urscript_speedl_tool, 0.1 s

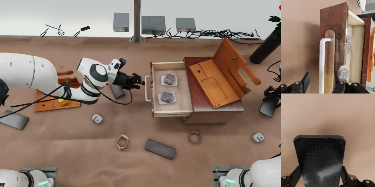R 820 969 426, -19 94 -28, 83 0 -56, 79. L 22 863 486, 83 55 3, 55 -83 5, 50. Camera 1021, 2 89 45, 100 -2 0

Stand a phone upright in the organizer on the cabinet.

speedl(in_tool([-0.058, -0.021, -0.057, -0.03, 0.12, 0.03]), a=5) # right
rq_move(141) # right
speedl(in_tool([-0.017, -0.042, -0.066, 0.03, 0.00, -0.11]), a=5) # left
rq_move(0) # left
